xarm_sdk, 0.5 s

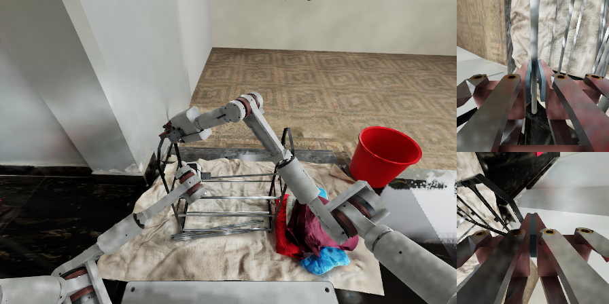R 643 210 597, 43 70 -58, 30 49 82, 0. L 672 120 336, 58 -2 -82, -82 -6 -57, 8. Base. Camera 113 1 1051, 71 0 -71, 0 -100 0
right.set_servo_cartesian([642.8, 209.7, 596.7, 125.1, 0.1, 148.5])
right.set_gripper_position(0)
left.set_servo_cartesian([671.5, 120.3, 335.6, -145.0, -2.9, -87.9])
left.set_gripper_position(86)
base.move(0.0, 0.0, 0.0)

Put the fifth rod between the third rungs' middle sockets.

right.set_servo_cartesian([642.7, 209.5, 596.5, 125.2, 0.0, 148.5])
left.set_servo_cartesian([676.2, 122.5, 328.2, -145.0, -3.3, -88.5])
left.set_gripper_position(0)
